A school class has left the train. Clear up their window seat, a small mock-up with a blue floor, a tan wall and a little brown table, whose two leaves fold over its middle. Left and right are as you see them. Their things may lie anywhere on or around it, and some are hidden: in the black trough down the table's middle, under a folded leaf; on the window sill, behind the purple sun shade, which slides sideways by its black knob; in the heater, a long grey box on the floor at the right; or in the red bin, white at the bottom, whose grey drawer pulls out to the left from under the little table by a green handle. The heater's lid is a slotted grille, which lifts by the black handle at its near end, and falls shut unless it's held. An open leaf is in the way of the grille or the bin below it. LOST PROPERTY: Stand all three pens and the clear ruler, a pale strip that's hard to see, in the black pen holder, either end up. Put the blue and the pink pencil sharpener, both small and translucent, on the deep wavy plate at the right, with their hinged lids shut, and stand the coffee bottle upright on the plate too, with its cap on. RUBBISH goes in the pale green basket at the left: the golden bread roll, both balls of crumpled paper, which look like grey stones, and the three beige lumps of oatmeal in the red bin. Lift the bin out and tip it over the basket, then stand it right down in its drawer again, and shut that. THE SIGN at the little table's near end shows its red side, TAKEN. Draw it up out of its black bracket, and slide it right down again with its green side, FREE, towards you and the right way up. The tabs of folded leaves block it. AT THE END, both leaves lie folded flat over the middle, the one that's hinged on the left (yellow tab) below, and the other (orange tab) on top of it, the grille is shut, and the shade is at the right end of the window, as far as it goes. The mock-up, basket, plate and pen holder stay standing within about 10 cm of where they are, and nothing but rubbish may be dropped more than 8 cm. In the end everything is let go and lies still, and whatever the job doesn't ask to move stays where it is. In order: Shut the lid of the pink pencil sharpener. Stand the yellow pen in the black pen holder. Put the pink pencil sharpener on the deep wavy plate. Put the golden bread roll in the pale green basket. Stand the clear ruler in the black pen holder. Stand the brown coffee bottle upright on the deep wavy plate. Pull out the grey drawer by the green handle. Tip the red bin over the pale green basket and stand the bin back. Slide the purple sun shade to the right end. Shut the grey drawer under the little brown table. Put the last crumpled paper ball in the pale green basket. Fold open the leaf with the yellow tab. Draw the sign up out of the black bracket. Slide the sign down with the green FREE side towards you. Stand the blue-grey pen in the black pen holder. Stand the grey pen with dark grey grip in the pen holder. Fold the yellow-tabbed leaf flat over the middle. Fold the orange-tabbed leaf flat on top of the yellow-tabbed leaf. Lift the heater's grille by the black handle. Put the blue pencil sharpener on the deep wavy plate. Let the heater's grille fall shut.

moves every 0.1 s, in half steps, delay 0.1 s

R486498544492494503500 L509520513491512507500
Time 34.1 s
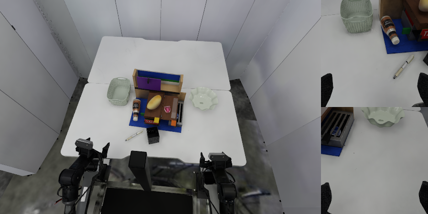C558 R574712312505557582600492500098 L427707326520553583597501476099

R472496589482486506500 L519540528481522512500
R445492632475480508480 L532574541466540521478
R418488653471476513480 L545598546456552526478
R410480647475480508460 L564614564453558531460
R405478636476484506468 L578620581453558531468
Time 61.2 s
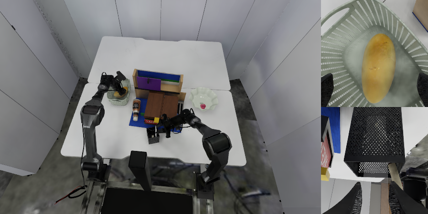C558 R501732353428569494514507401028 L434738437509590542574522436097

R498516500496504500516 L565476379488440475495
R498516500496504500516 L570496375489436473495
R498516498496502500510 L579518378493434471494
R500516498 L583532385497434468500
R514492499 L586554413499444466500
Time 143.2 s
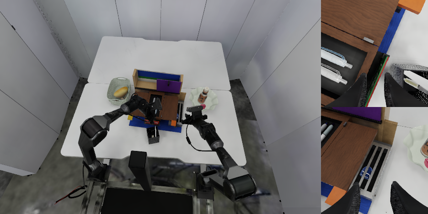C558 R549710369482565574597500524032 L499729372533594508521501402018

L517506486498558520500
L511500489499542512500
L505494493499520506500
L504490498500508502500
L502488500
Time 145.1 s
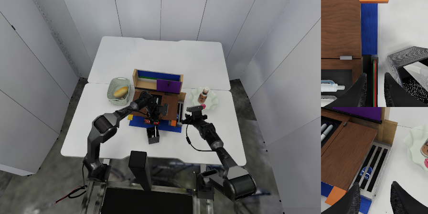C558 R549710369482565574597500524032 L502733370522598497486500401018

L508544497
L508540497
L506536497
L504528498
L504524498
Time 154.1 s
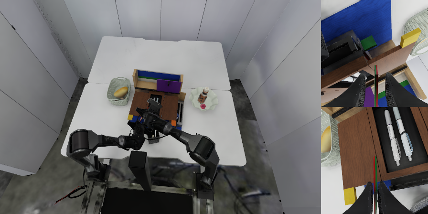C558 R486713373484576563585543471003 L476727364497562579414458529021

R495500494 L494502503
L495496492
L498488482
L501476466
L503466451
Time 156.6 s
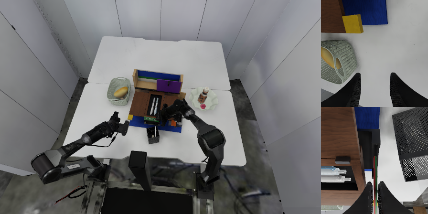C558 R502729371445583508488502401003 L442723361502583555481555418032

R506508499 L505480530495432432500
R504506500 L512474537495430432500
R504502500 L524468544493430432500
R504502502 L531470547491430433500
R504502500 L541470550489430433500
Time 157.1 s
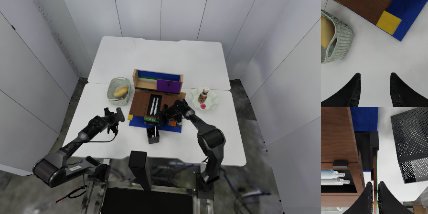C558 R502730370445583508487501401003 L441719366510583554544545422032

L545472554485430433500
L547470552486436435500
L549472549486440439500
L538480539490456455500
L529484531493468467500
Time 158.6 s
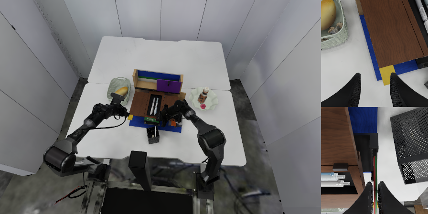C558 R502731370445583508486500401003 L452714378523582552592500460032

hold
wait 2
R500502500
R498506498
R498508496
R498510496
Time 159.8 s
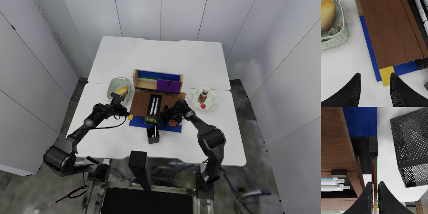C558 R503732370445583509485500401003 L452713378523582552592500460032

R499510506
R501510508
R501510510
R503510508
R504508504
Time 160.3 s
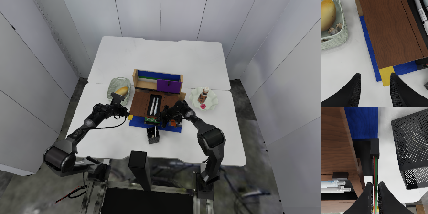C558 R503733371445583509485500401003 L452713378523582552592500460032

R504508502
R506508499498498496497
R504510500497496492497
R502510500497496488497
R500510500499496486497
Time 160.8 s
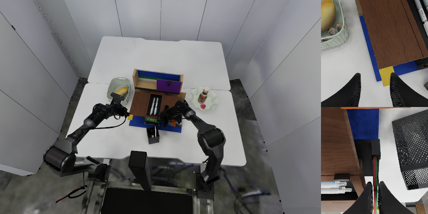C558 R503733371445583508485500401003 L452713378523582552592500460032

R500512500498494484497
R500514500499496488497
R500516500499500490497
R500516500497502492497
R502516500497502494497
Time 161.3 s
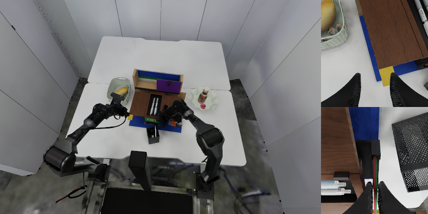C558 R503733371449586508485501401003 L452713378523582552592500460032

R504516500497500494497
R504516500499498494497
R504516500499498494497
R504516500499498494497
R504514500
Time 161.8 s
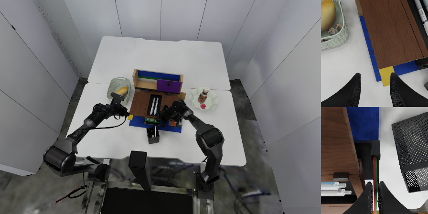C558 R502734371450586508484501401003 L452713378523582552592500460032

R504510500
R504506500
R504502500
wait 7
R502504502
R502510502
R500516502500498498497
R500522502
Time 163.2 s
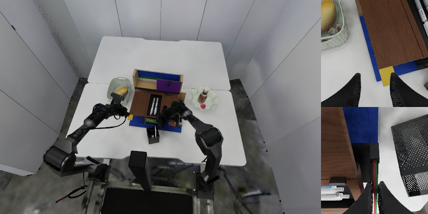C558 R502735371451587508485500401003 L452713378523582552592500460032

R500524500
R500524500
R500518500500500498497
R500516500
R500512500
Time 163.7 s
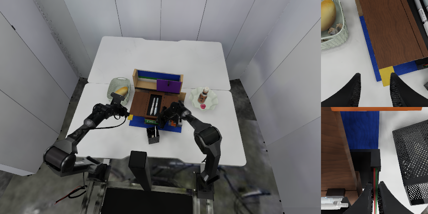C558 R502738371452588507486500401003 L452713378523582552592500460032

R500508500
R500506500498500500514
R502506500498500500512
R500506498500500500509
hold
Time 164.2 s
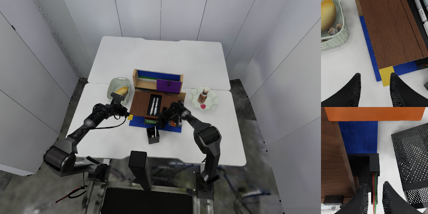C558 R503740370453588506487499401014 L452713378523582552592500460032

R496498502
R494496505
R502480504
R510468503
R520450502506494497500
R528432501510488495500
R522430504519476490500
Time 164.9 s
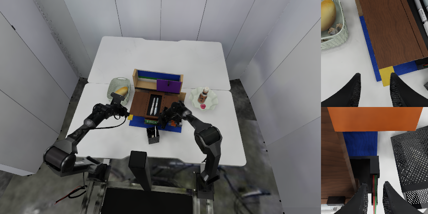C558 R505738371455589506487500401014 L452713378523582552592500460032

R515436507527466485500
R503448510534452479500
R495456511537444472500
R487464507539434466505
R483468508539430462505
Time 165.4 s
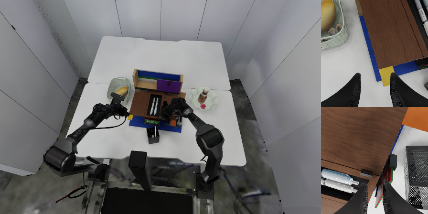C558 R508730376464592515514521403016 L452713378523582552592500460032

R481476512538426456506
R481482514536426452500
R479486516533426449500
R480486518531426447500
R482488522529426443500
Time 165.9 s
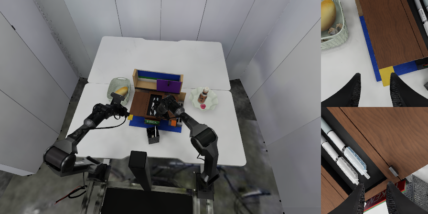C558 R504727380481595526565532431022 L452713378523582552592500460032

R482490524528428441500
R484490522525434443500
R486490519523440446500
R489490511516456458500
R493490507511470469500
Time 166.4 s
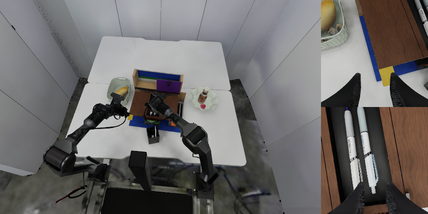C558 R501728387501592539596511474022 L452713378523582552592500460032

R496488498504484483500
R499486494501492490500
R499486492
R499486492
R499488490
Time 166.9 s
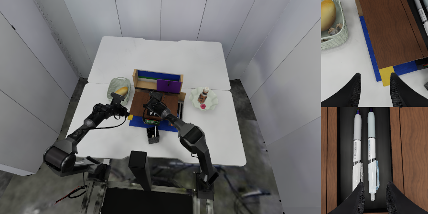C558 R500728388505590542599503484022 L452713378523582552592500460032

R499488490
R497490492
R497490494
R500492498
R500496500
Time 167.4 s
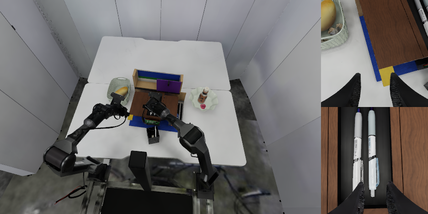C558 R500727387506591542599501484022 L452713378523582552592500460032

R500496500
R500496500
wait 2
R501510506
R501522512
R504538518
R502552524
R504558524
R504556524
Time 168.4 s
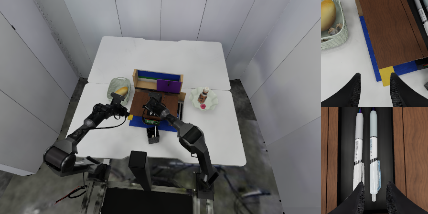C558 R499730389505590543599501485022 L452713378523582552592500460032

R504548520
R504542518
R503536512
R503530510
R505524506
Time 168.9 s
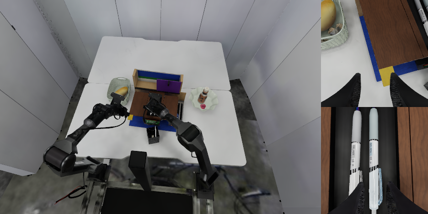C558 R500735392505590542599501486022 L452713378523582552592500460032

R505522506
R504520504
R504518504
R504518504498502500478
R504518504498502500478
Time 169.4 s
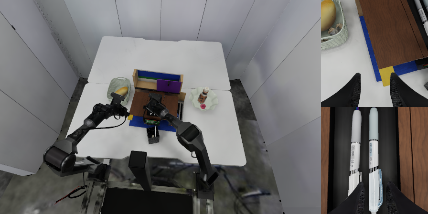C558 R500736392505590542599501486016 L452713378523582552592500460032

R502516504498502500490
R504516500
R506516499
R506514499
R504494498
R506474497
R506444497502500502500
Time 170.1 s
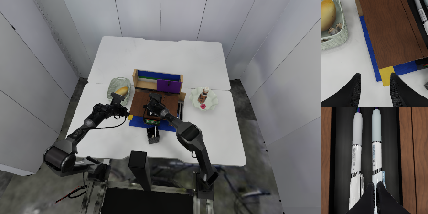C558 R500736393505590543599502485000 L452713378523582552592500460032

R504418496507500505500
R495414494511498507500
R491412495513498509500
R489432495509496509500
R490448497507496507500
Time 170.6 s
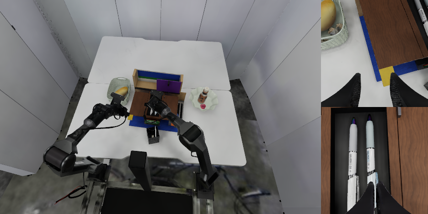C558 R502729393506590544599502483000 L452713378523582552592500460032

R490458497507496505500
R489460495505496506500
R489460495505498506500
R489462495505498506500
R492468497504498504500
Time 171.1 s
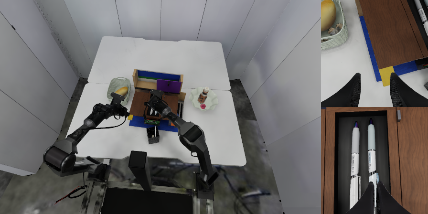C558 R501727393505589545599503484000 L452713378523582552592500460032

R494480497
R494492497
R496498496
hold
hold
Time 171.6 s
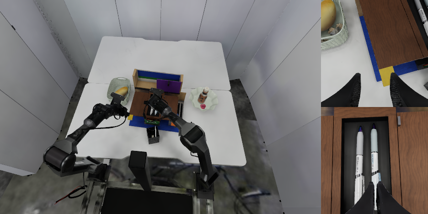C558 R501723393503589546599504484000 L452713378523582552592500460032

hold
R500508496498500500527
R499514494496500498527
R501522490494498497519
R501530486491498493500
R503532488491498493500
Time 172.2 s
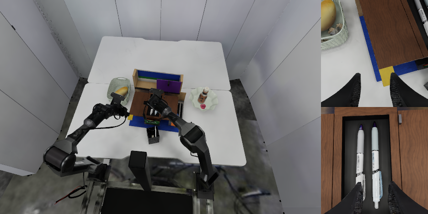C558 R500724392503589546599504485026 L452713378523582552592500460032

R503532490491500493500
R503528492493500495500
R503526494494500497500
R502534498
R502546502
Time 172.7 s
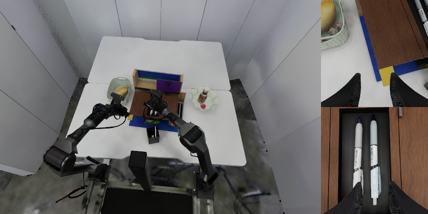C558 R500726391505590543599502485027 L452713378523582552592500460032

R503560508
R501568512
R501564514
R502556516
R506544516
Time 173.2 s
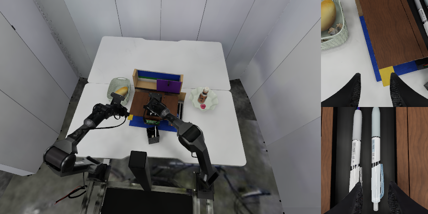C558 R500734390504591541599501487027 L452713378523582552592500460032

R507534513
R509526511
R509520509
R509518507
R509518507
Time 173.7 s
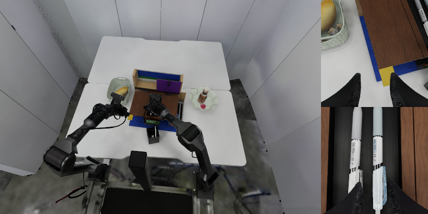C558 R499737391504591541599502487027 L452713378523582552592500460032

R507516507502502498473
R506514503500502498473
R502508500500500498487
R502508500498500498487
R502508500498500498487
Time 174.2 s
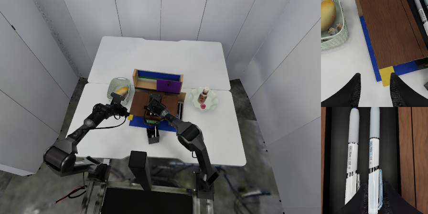C558 R500738392504590542599502486014 L452713378523582552592500460032

R502508498
R502506500
R502496500
R502486498
R504464498
R504440498502500500490
R502422498504500504490
R498408496509500507490
R496412496511500509490
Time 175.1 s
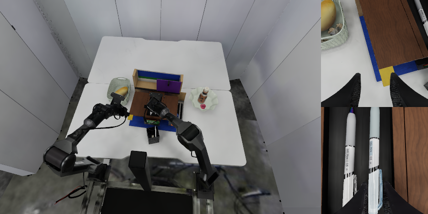C558 R501734393507591542599499485014 L452713378523582552592500460032

R494422497511498511490
R492442497507498509490
R491454495507498507490
R491460495505498506490
R491462495505498506490
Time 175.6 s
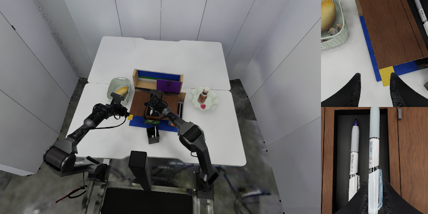C558 R502728393506590544599501485014 L452713378523582552592500460032

R494462497505498506490
R494462497505498506490
R494468497505500506490
R496480496
R498492496
R496498498
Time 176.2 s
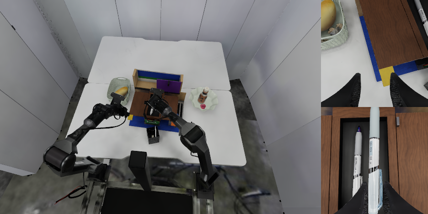C558 R501724393504589546599504485014 L452713378523582552592500460032

R498500498
hold
hold
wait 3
R492494479491502515490
R486486457483504528490
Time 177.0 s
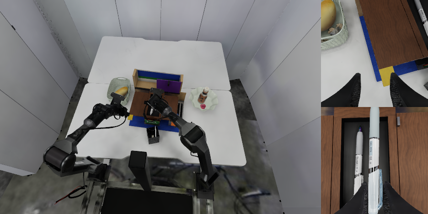C558 R501723392503589546599504485014 L452713378523582552592500460032

R477472426469508549490
R469462407460512564490
R468456399453518571490
R464454397449520573490
R462454397444524570490
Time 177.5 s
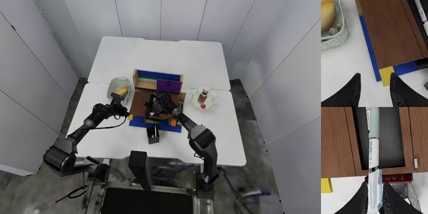C558 R496716375473593524590534471014 L452713378523582552592500460032

R462454399442526566490
R466454401438528562490
R470456402433530559490
R477464408429530551490
R483474411426530543490
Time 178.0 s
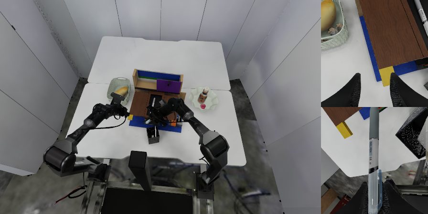C558 R489707354436577497561548438014 L452713378523582552592500460032

R495500432433526533490
R503524449438522524490
R508556483457516514490
R511578505473510509490
R510594523488504503490
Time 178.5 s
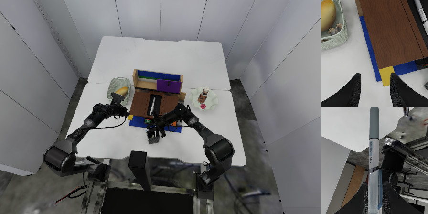C558 R488709342422559481541528413014 L452713378523582552592500460032

R509606535494504501490
R510596537
R509584533
R506560524
R506542518
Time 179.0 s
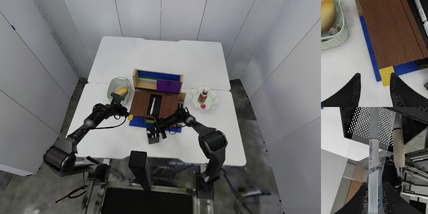C558 R490726347421558480541525412014 L452713378523582552592500460032

R503526512
R503518508
R503514506498502498514
R505514506498502498514
R504514504498502498511
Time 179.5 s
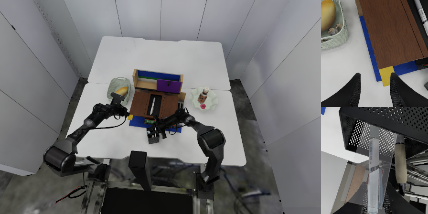C558 R490729348421558480541525412020 L452713378523582552592500460032

R502510504
R502506502
R502504500
hold
L525506508496498500500
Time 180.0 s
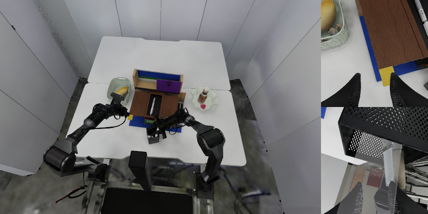C558 R491730348421558480540524412026 L452713378523582552592500460032

L550514513492494501500
R520478504502500502500 L589526524486488501500
R541458508506500503500 L613538529482482504500
R582442512525498506500 L629544530480478506500
R612436511543494508500 L631546529482474506500
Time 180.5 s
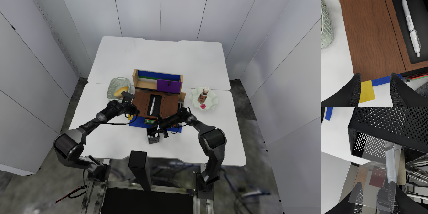C558 R495728351420558483538527411026 L468717382520586547594498465032

R634462511569488507505 L617542525484474506500
R644490510585486506505 L602538520489476507500
R638520513594482499505 L570528513493482507500
R630534517600482496500 L545520508495486507500
R599538531598482495500 L518510504496492504500
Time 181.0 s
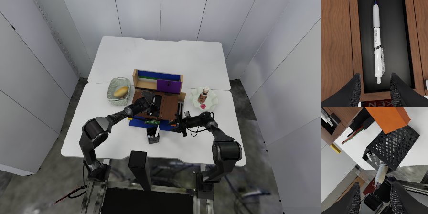C558 R522725354418556507540566436032 L491726386511590542598498478032

R578540543594484491500 L504504502498494502500
R548532542571488491500
R527526532552492493500 L496502500
R512512517528496497500 L496502500
R505504508514496499500 L496502500
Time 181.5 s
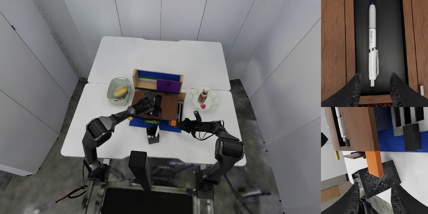C558 R535732361418551528547586480033 L493726387510590542598498481032

hold
hold
hold
hold
hold
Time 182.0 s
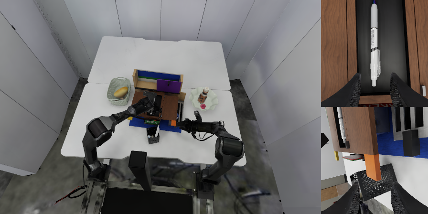C558 R536732361418550529547586483033 L493727387508591542598499482032

L501510506
L503520512
L504534520
L507544527
L505546530
L503546528
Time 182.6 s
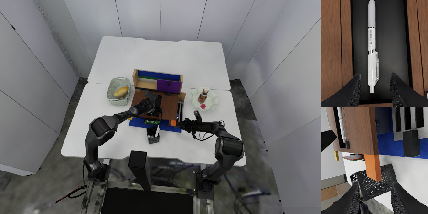C558 R536732362418550529547587484033 L494732389508591541598500481032

L498538522
L498534516
L495526511
L495520507
L492514505
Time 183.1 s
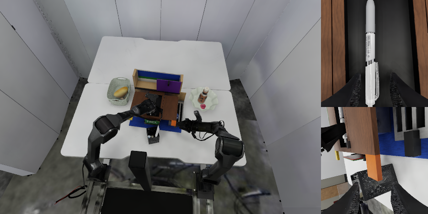C558 R536732362418550529547587484033 L495738392508591542598500481032

L492510505
L492508505
L492508503
L492508503500500500468
L492508503500500500468
